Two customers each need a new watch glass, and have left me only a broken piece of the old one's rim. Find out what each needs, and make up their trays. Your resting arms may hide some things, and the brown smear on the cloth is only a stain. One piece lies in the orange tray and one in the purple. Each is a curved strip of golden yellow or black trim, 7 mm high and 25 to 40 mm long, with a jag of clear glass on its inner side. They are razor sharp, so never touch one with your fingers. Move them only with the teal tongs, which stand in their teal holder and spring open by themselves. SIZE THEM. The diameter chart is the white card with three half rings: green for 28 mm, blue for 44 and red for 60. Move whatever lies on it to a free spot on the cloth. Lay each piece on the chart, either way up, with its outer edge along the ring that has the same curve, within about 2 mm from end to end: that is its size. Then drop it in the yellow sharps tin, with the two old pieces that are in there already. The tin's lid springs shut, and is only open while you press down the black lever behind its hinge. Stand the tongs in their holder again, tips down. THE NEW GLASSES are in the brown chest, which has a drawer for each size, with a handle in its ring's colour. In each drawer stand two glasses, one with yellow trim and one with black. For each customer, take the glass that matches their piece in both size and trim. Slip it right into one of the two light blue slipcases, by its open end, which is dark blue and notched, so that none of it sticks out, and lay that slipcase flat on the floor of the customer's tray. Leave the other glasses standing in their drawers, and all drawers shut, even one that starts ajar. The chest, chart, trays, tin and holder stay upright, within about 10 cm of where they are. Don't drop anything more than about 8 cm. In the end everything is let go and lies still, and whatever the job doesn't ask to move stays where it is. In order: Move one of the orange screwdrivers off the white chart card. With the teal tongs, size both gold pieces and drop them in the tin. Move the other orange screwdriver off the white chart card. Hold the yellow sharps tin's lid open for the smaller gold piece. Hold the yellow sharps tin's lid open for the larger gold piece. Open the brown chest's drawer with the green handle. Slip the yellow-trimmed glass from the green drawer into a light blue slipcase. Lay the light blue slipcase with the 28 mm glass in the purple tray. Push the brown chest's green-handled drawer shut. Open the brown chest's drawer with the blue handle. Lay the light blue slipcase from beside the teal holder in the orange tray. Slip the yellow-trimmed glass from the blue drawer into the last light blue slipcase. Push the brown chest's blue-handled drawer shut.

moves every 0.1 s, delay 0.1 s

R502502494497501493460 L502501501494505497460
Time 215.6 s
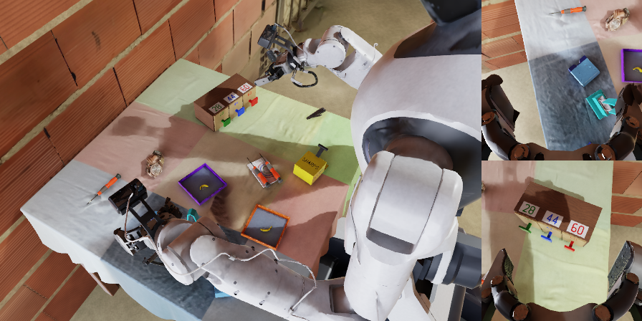C553 R514698485424559527534501594121e627693444 L447694356442563553567500574120e550685300

R503505488493502485460 L503502501489510493460
R500500485492502484460 L501500502487512493460
R499499485493502484460 L501500502487511493465e460478473
R499500485493501484460e495453606 L502500502486512493477e459472470
R502501489495500483466 L502502499485512492489
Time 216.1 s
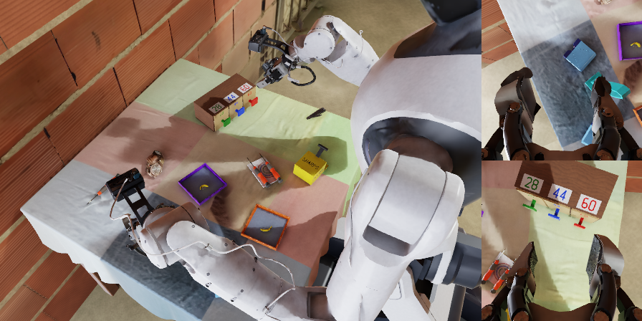C553 R515701475444581517538507592048e617685459 L449695357462580547581504559057e536678293

R508504497497501480482e483412602 L502502501486512492500
R506502498497502481493e471423564 L501500502486512493500e459463481
R502499497496502482500 L501500501486512493500e457451476
R501499494496502483500 L500502497485511493500
R501500492495502483500 L502503499485511493500
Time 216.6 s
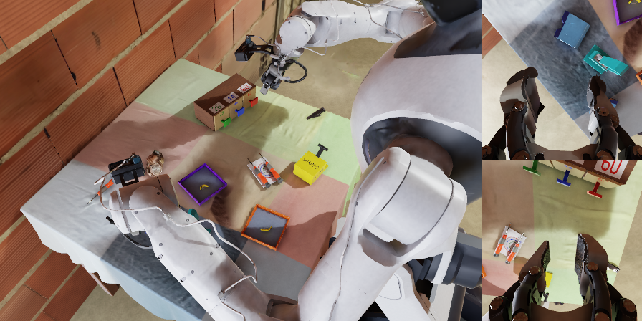C553 R519704469476597507543504590031e606653494 L451696358484593532592503540055e517661285

R501501490494502483500 L504502501486512494500e465452499
R500501491494502483500 L510504505487514497500
R500501490494502483500 L516506510488516500500
R500502490494502483500 L522507516490518500500
R500502490494502483500 L523506516490518500500
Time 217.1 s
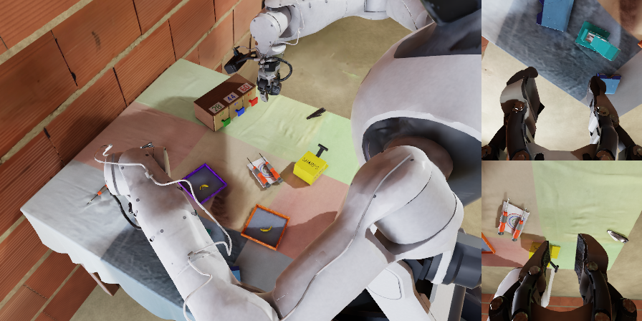C553 R521705461508599493546502589031e589636495 L459699362495599514599503514055e504645287

R500507482498505491500 L520506513491516500500
R499510474502508498500 L517505512492514500500
R502512469502507500500e473430484 L515504511494512500500
R501513474506511502500e468422475 L514504511494511500500
R501516473509514503500e468434470 L514504510494511500500
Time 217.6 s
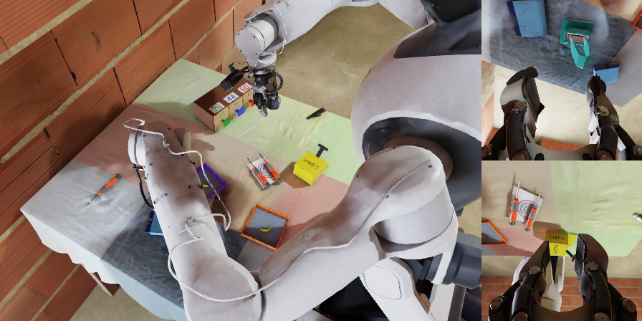C553 R520709448514598487553504585031e577622489 L467701368498600502600503491055e498638292

R502519471510516504500e469449467 L514504510494511500500
R504516481510513503500e476463472 L509503507496507500500
R504516479509513503500e478480476 L504501504499503500500
R503516474508511503500 Le496486501
R502516468506509503500 Le496482501
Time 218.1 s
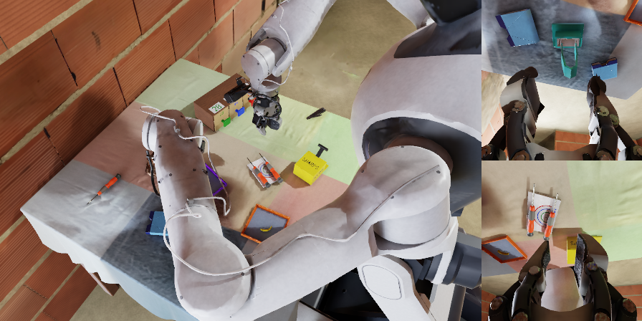C553 R520716435505600497570499571031e567608479 L471703371498600498598501481055e495634297

R502511475502505502500e485499483 L498499497
R502511475501505502500e483493477 L499499498
R499511477504507503500
R500512474504506503500 Le497484502
R501511477503505502500 Le496480503
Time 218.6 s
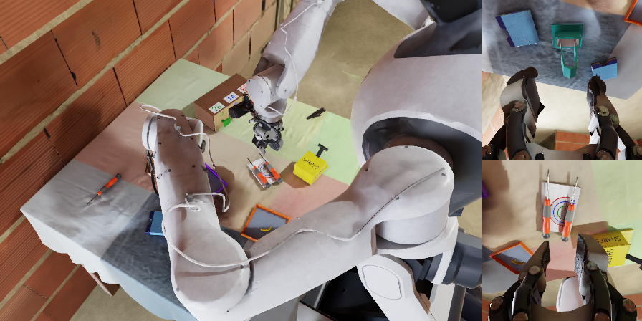C553 R520722422500600501579500562031e559608470 L472703371498600498598501481055e494630297

R502507486502503501500e488490477 L498499498
R501506489501502501500e490488477
R498504493503503502500
R499504492502503501500 Le497483503
R499504492501502501500 Le497481504
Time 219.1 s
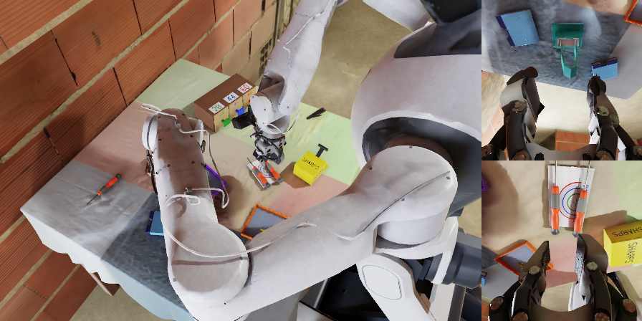C553 R520725415498600503582500557031e554607461 L472703371498600498598501481055e493626297

R499504493 L498499498
R500504493501502501500e495497487
R500503493e495496486
R499502496502501501500
R498502496 Le498485504
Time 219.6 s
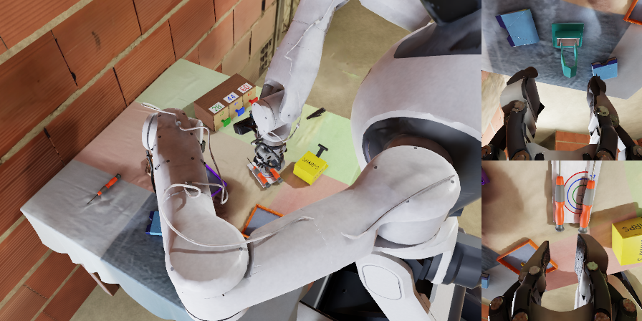C553 R520727412497600505584500554031e552607456 L471702370498600497598502481055e493622298

R499501497 Le498487504
L498499498
hold
hold
hold
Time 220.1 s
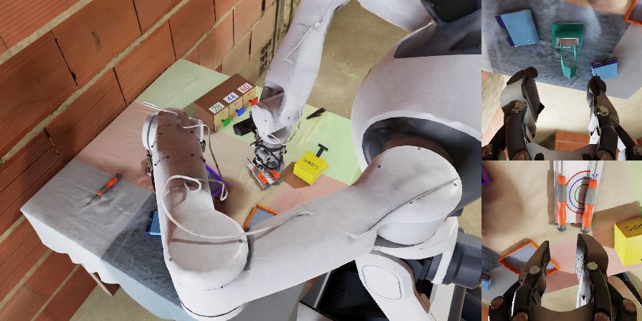C553 R520727411497600505584500554031e552607455 L471702370498600497598502481055e492619298

hold
hold
hold
hold
hold
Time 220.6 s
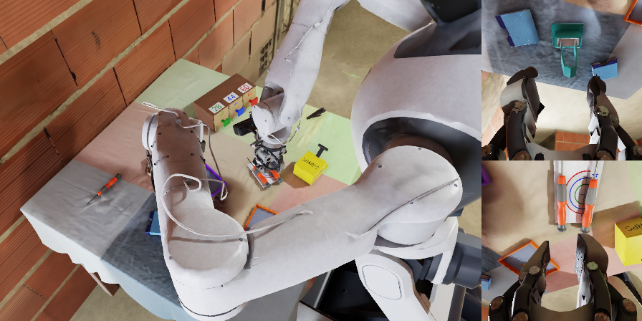C553 R520727411497600505584500554031e552608455 L471702370498600497598502481055e492619298

R496513505498501499495 L505512497
R492525510495501497495 L510525494
R494528513495501496500 L509533493
R496522510497501497500 L504531496
R498517506498501498500 L501526499
R499511505 L501518499
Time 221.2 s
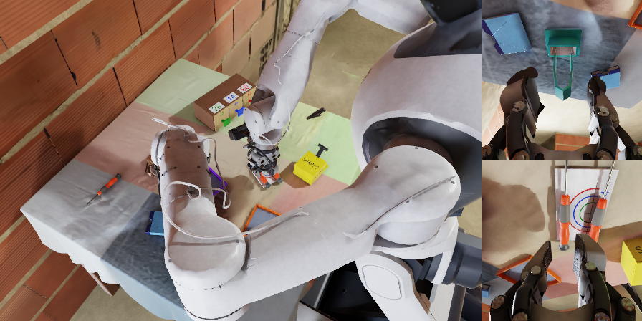C553 R517737414500600498584501554027e551616457 L473715369498600498598502481055e492623299

R501509504 L500515499
R500508502 L499514499
R500508501e498502495 L500513499
R500506501e498500494 L500510499
R501504502 L500508499
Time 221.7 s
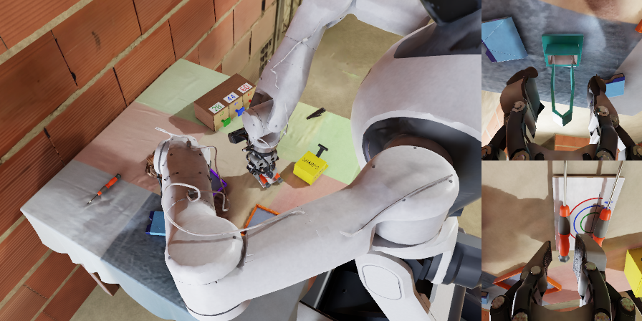C553 R517741414501600498585500553027e551618457 L474721369498600497598502481055e492626300

R499503502 L500508499
R499504501 L500508500
R500505500 L499508500
R501504501 L499507500
R501502501 L500504499
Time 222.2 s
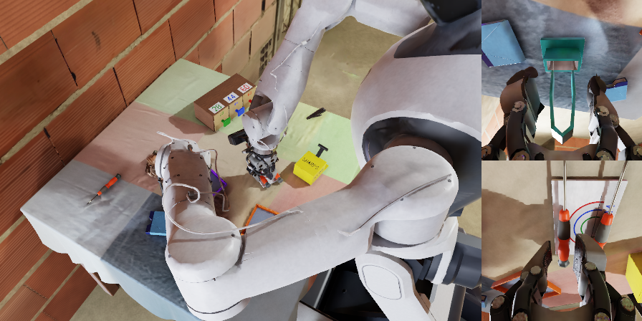C553 R517743415501600498585500553027e550619456 L473724369498600497598502481055e492627301

hold
hold
hold
R500501501500500500473 L499501498499500500470
R500500501500500500473 L499500498499500500470
R500500500500500500485 L500500498500500500480
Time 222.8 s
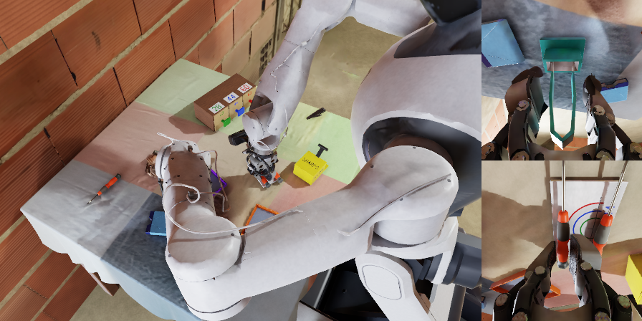C553 R517743415501600498585500553013e550620456 L473725369498600497598502481030e492627301

R500500500500500500488
R500500500500500500488
R500500500500500500488
hold
L500500500500500500507
R496491498
R493482496
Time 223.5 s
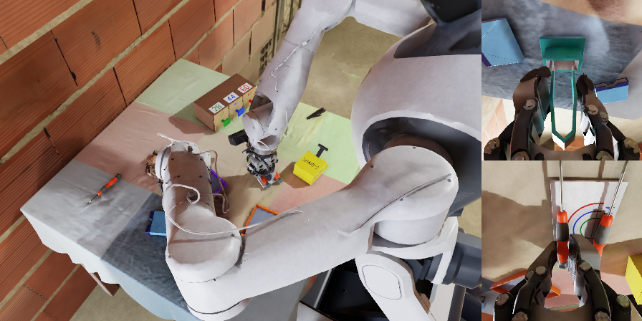C553 R517742415501600498585500553013e550619455 L473725368498600497598502481029e492627301

R483485491
R479493488
R481499488
R487503490
R490506492
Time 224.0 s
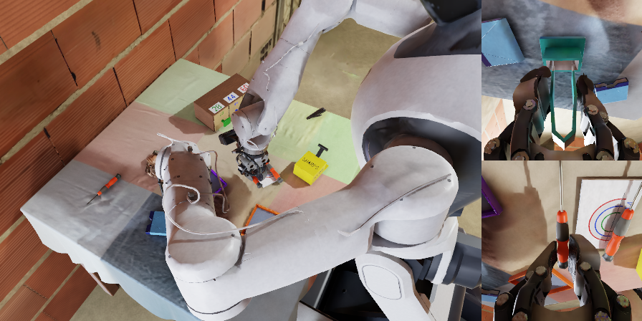C553 R509739411501600498585500553013e549619451 L473725368498600497598502481029e492627301

R493506493
R496504495
R498505498
R499506499
R501507500
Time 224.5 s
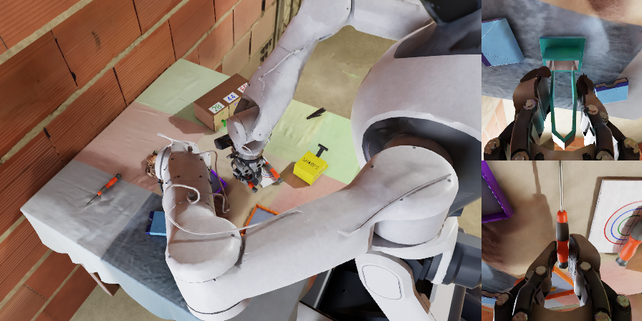C553 R507742409501600498585500553013e548623449 L473725368498600497598502481029e492627301

R501507499
R500507499
R500505499
R500502499
hold
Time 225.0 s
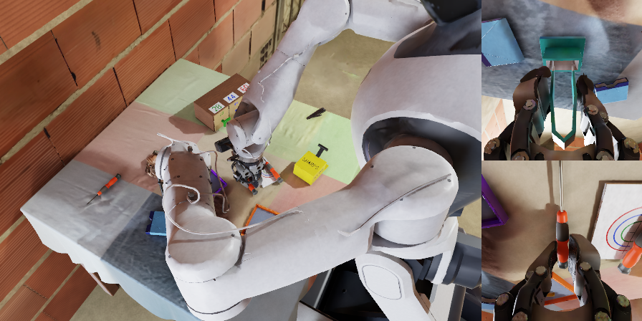C553 R507744409501600498585500553013e548625448 L473725368498600497598502481029e492627301

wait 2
R500500499500500500514 L500485500
R500500499500500500514 L500470500
R500500500500500500511 L498461501
L497461501
L497476501
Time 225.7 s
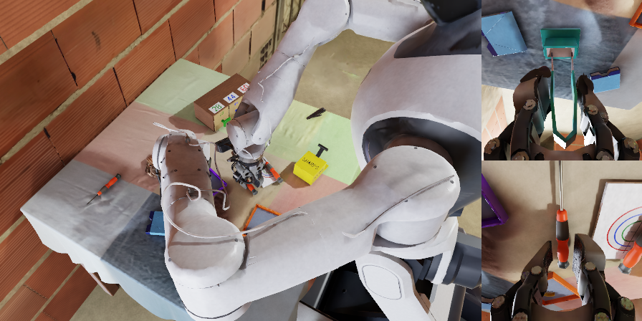C553 R507744409501600498585500553025e548625448 L474712368498600496598501481029e492623299

L498490502
L501499512500508500500
L501499523500516500500
R504487503 L500499531500519500500
R509474505 L499499532500519500500
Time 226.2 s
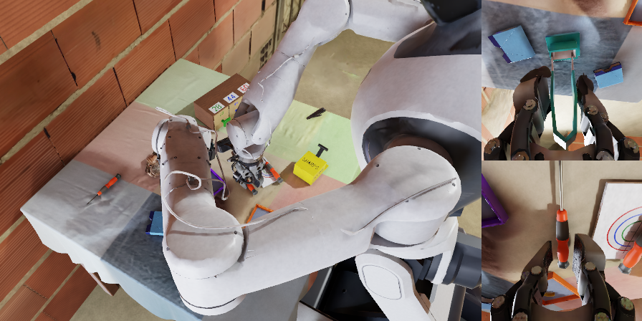C553 R508743409502600498585500553025e548623450 L474710375498600497593501463029e491622304

R517479511 L499500528501517501500
R526491516 L500500524501514501500
R534499518500501499500 L500501521500513500500
R534501519 L500503525500516500500
R533503519 L500504528500518500500
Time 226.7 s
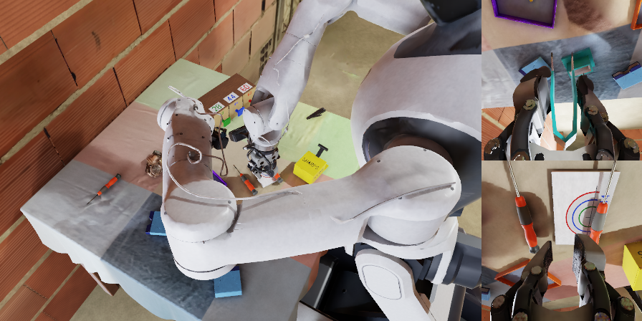C553 R520738416501600498585501552025e551616458 L474711387496600498578502438029e488623316

R522502514 L501503520500511500500
R509509507e503508509 L501505521500511500500
R501516502e500516504 L500508525500516500500e500500528
R502513499 L502505520500511499500e500494523
R502505499 L498504514499509500500
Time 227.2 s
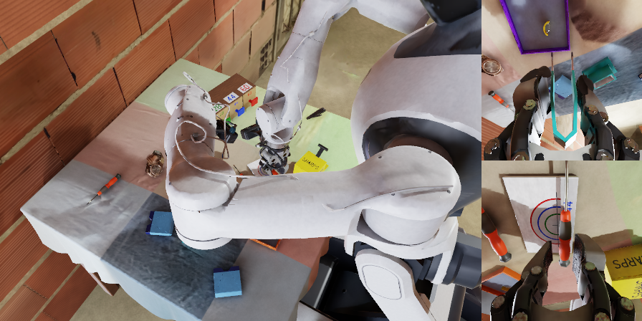C553 R526743419501600498585500552025e553617462 L475714398497600499561501421029e488623328

L497505516500511501500
L497504516499512502500
L497503509499508501500e504482523
L496505505499504501500
L495507503500502501500
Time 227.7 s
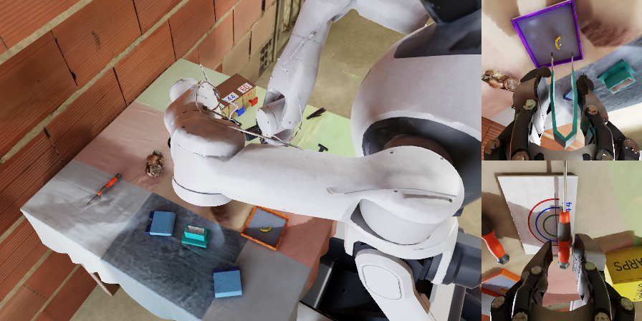C553 R526743419501600498585500552025e553618462 L474716404496600499548501412029e489616339

L499508504500502500500
L500507503500502500500e504491514
L500505504e505487516
L495504501499502502500
L497505502500502501500
